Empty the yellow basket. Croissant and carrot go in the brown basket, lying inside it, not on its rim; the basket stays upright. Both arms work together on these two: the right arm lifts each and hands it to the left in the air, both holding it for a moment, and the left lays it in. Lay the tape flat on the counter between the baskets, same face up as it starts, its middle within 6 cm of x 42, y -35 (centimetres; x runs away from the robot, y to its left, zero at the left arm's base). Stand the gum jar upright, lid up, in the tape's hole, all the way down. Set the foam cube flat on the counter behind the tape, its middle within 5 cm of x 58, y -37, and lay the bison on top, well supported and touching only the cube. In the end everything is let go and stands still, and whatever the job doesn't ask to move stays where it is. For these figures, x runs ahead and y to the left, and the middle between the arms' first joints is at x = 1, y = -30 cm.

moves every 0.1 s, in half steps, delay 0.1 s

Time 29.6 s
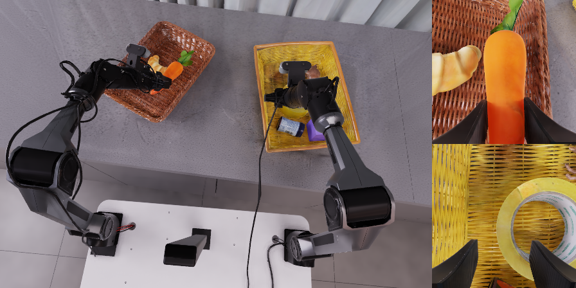C572 R558678346500592539600499501046 L468674359556572541581462455028

R499544526 L508534501
R498532520 L506528499
R499516512 L506518495
R499506508 L506510495
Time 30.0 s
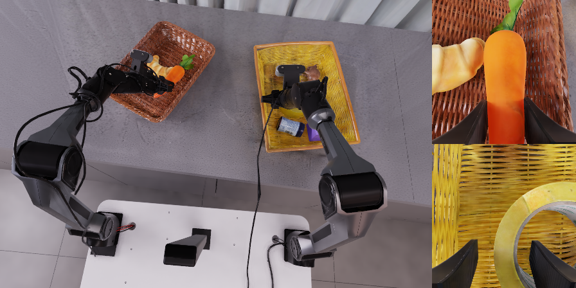C572 R558686349501592539600499501046 L468679360556571541581461456028

R500500504502500500460 L506504495500502502522
R500496502502500500460 L505504493500502502522
R498496502502500502470 L505504493500502502518
R496498500502498500479 L505504493
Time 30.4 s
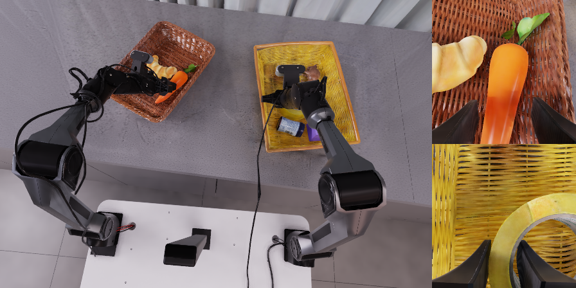C572 R558687350501592540600499500022 L468680360556571541581461456048

R496498500502498500479 L504502496
R496498500502498500479 L502502496
hold
hold
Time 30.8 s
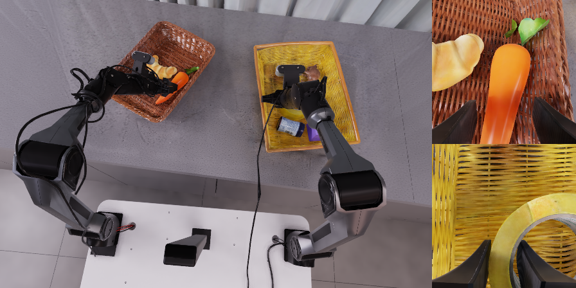C572 R558687350501592540600499500022 L469681360556572541581461456049

hold
hold
hold
hold
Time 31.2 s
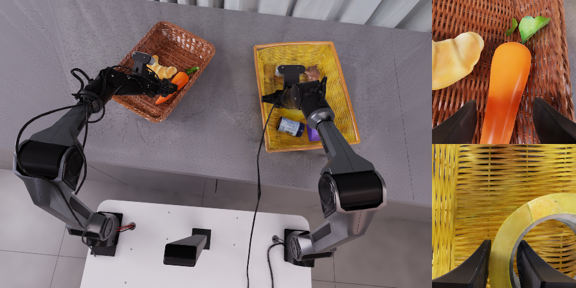C572 R558687350501592540600499500022 L469681360556572541581462456049

hold
R502474498 L493478495
R502452496 L485458489
R499414494 L472426479
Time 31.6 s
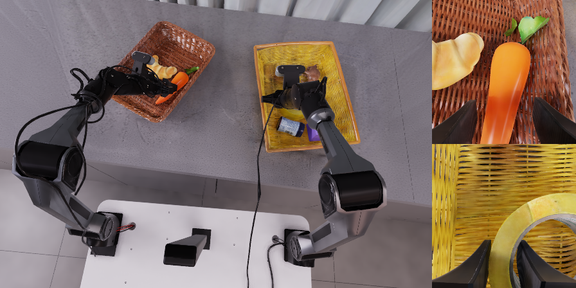C572 R558687349501592539600499501022 L468680359556572541581463455049

R497376494 L463402472
R466362497506490503490 L444396461501490506500
R435370495508478503490 L429402451504482516500
R382402490506458503490 L403418439511468531500
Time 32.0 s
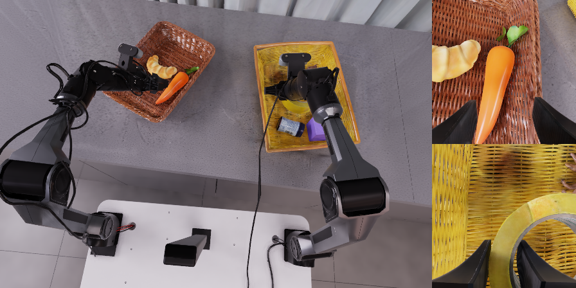C572 R557672350500592540600498503022 L463665354554573543582466455049

R346426486506444503490 L380430432518456540500
R325454476506436503490 L379444438522452538500
R318476468504434502490 L384448451528452533500
R333492463500440502490 L413460477527464523500
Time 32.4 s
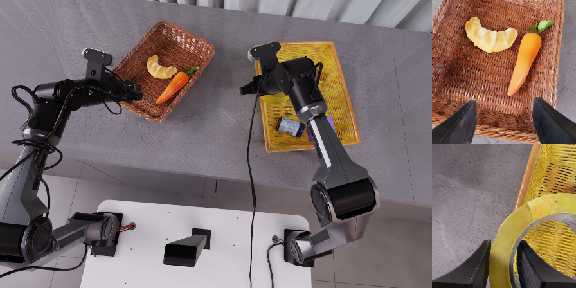C572 R533663347487591540594498534022 L445651340528576559595488470049

R349498459500444502490 L439470494524474516500
R390494465500460504490 L467486511515484511500
R423488474500472504490 L482494520511490505500
R458480486503486506490 L488498525506494503500
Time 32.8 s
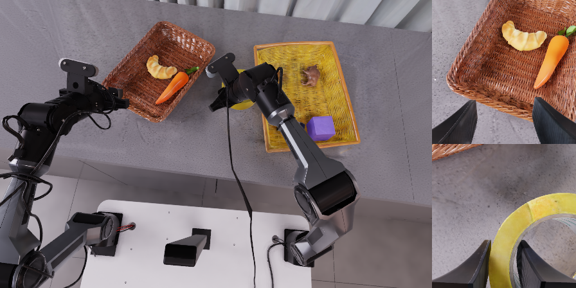C572 R511666341477592533580498560022 L437646335514572568598498482049

R479474494503494506490 L491498527506496503500
R490474497503498506490 L491498527506496503500
R490474497503500506490 L491500527506496503500
R492474499503500506490 L492500525504498504500
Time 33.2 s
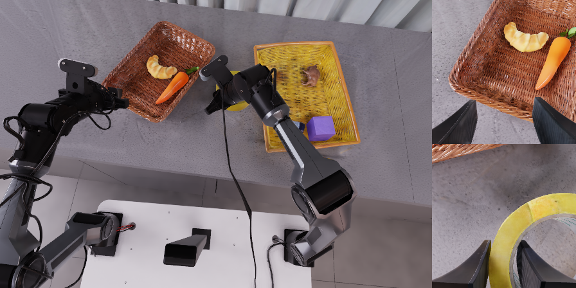C572 R508667340476592532577497564022 L436646336513571569598499483049

R492474499503500506490 L496502519
R494478499 L497500510
R496484496 L499496506
R498490496 L498496502
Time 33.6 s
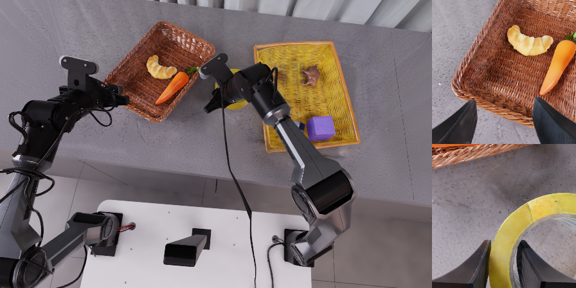C572 R507665340475591533577498564022 L436647338512571569599500483049

R500492498
R500492500
R500494500
hold
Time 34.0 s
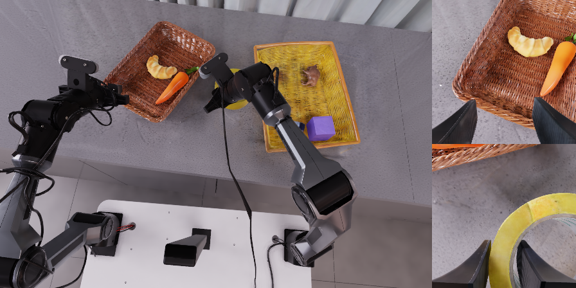C572 R507664340474591533577498564022 L436646338512571570599500483049

hold
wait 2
R500520500
R500538502498500498490
R498564504496500496490
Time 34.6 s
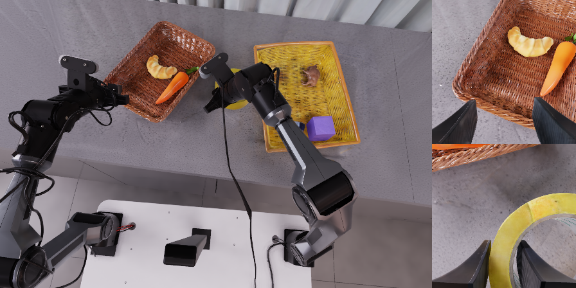C572 R507665340474591533577499563022 L436646338512571570599500483049

R497580506
R497594508495500494490
R499602508495500494490
R499590508495500494490
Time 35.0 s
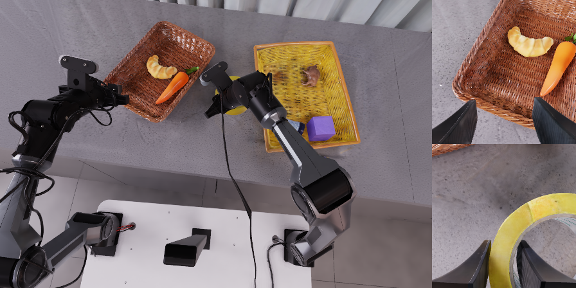C572 R508675340476592531578499563022 L436646338512571570599500483049

R499576506
R498556504
R498542502
R498530502
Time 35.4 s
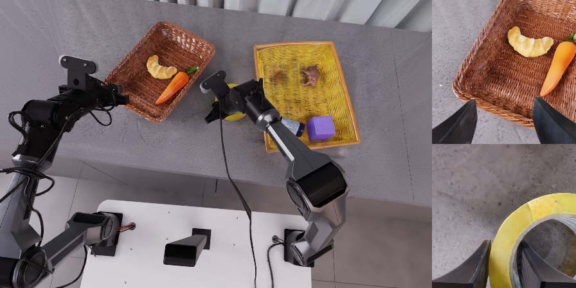C572 R508685340477593530578499562022 L436646338512571570599500483049

R500522502
R500518500500498496514
R500518500500498496514
R500518498500498496511
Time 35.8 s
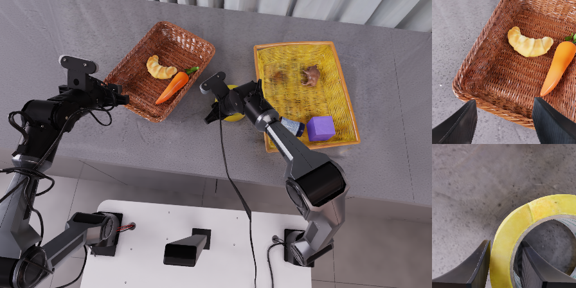C572 R507686341477592531578499562029 L436646338512571570599500483049

R502518498
R504518496
R506518495
R506516495
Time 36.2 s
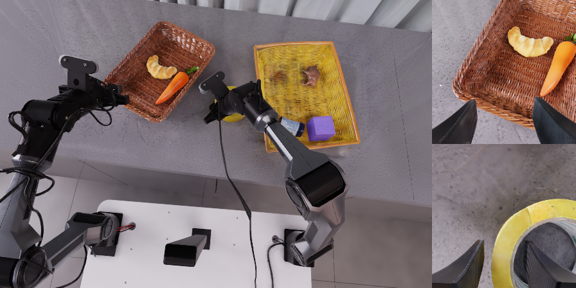C572 R507686341477592531578499562034 L436646338512571570599500483049

R504512498
R502508498
hold
hold
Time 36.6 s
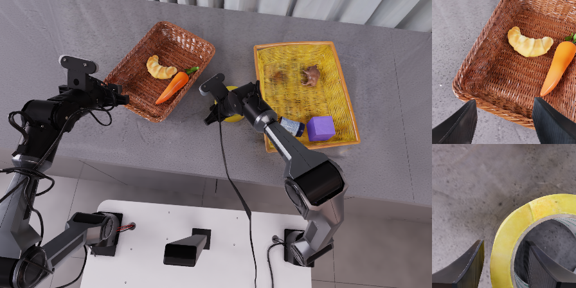C572 R507688340478593530578498563034 L436646338512571570599500483049

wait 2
R502476500
R502452498
R512418499
R524390498500504502500
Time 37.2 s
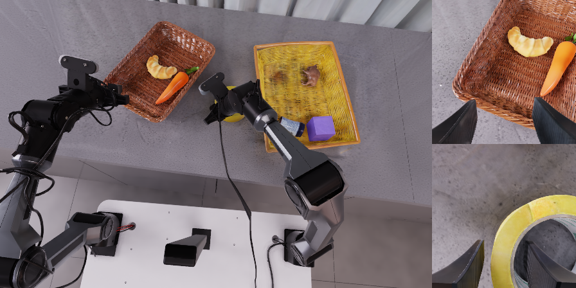C572 R507685340478593530578498563034 L436646338512571570599500483049

R566386499503510506519
R609396501505518508519
R649418499505526508529
R664436491505528510521
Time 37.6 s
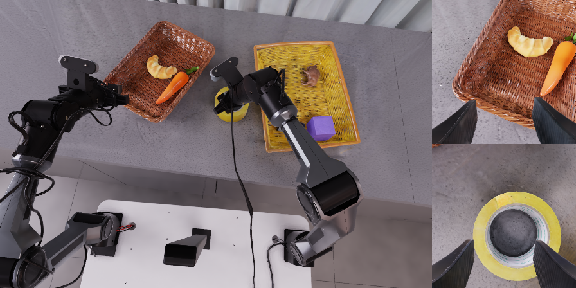C572 R518668342478591534581497558058 L436646338512571570599500483049

R666456475505530510525
R665466463507532509517
R660476450511534509508
R657482446513534509500
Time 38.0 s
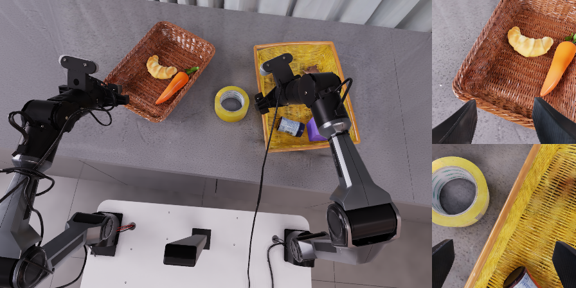C572 R547660338482589542590498543088 L436646338512571570599500483049

R650496434515536509500
R643508425517538508500
R625520421517538506500
R609526423517538504500
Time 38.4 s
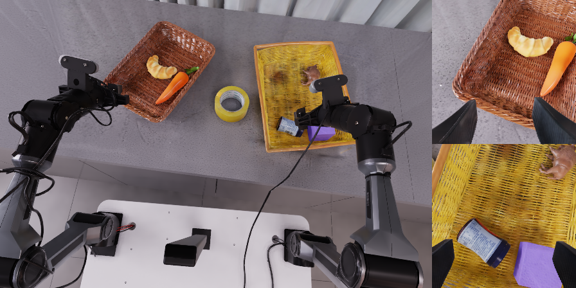C572 R573659325491585552597497522089 L436646338512571570599500483049

R575524444512530503500
R549520465508522503500
R523514490505512506500
R510510503503506508500
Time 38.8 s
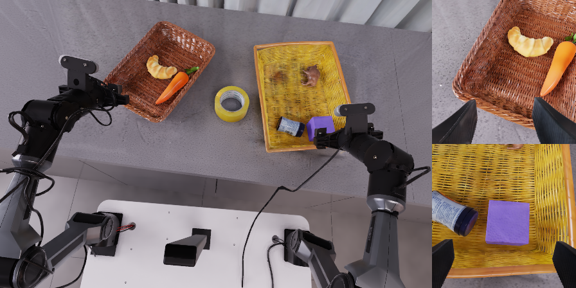C572 R585662314500581558600494507089 L436646338512571570599500483049

R503508510501504508500
R501506512501504508500
R501506512501504508500
R501508512501504508500
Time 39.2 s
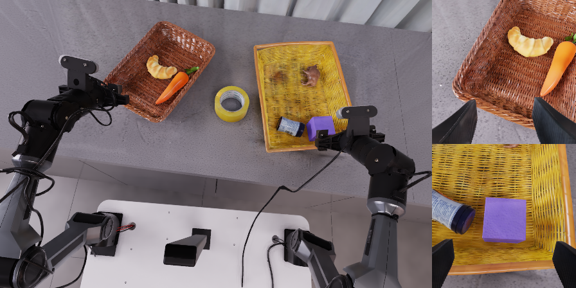C572 R585662313500581559600495506089 L436646338512571570599500483049

R501508510501504506500
R501508508
R500506504
R500504502
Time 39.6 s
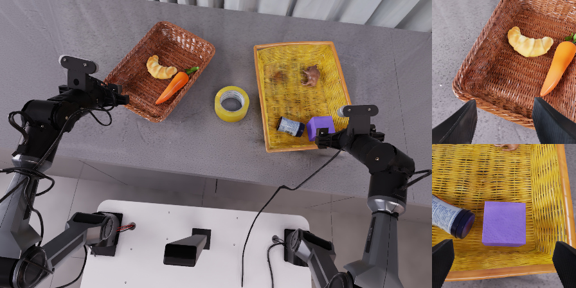C572 R586662314500580560600497505089 L436646338512571570599500483049

hold
hold
hold
hold
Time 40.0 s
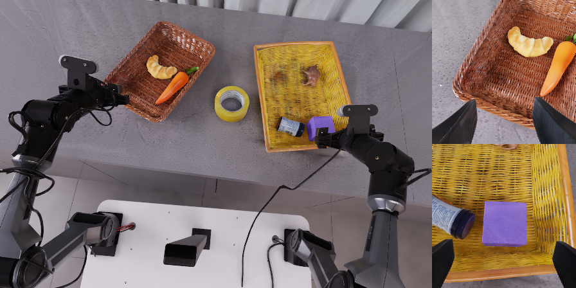C572 R586663314499581559600497505089 L436646338512571570599500483049

R501520512496500500495
R503540526494500501495
R502558538492500501492
R500568542494500499492
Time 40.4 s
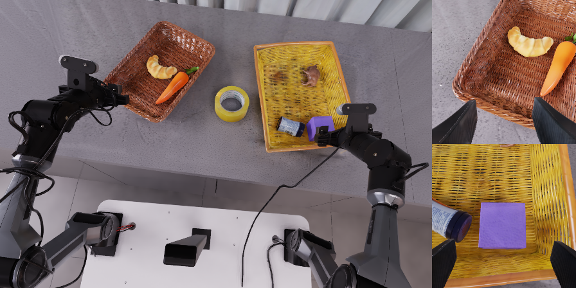C572 R586667317499582558600499503083 L436646338512571570599500483049

R498566538496498498495
R497558534
R497542526
R496528521
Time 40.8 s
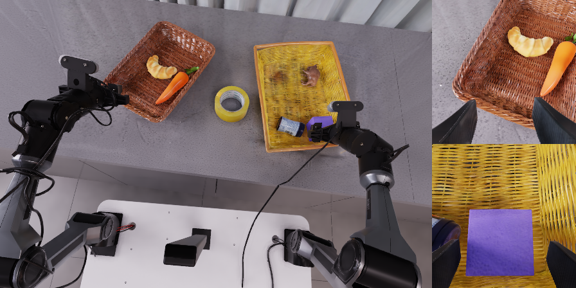C572 R587678323499584555600500502077 L436646338512571570599500483049

R495512511502496496500
R494502503502496496500
R494496499502496496495
R494496499502496498495
